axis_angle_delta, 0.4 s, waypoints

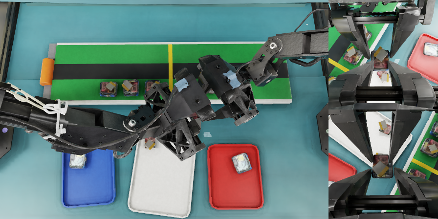R 42 -84 92, -33 56 -76, 87 50 -1, 37. L 26 -61 109, 35 -61 -71, -87 -50 0, 25. Camera -133 0 685, 28 0 -96, 0 -100 0

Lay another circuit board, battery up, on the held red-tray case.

right position: 0.0 0.0 0.0; rotation: -0.33 0.46 -0.83 0.1; gripper: 0.0
left gripper: 5.8
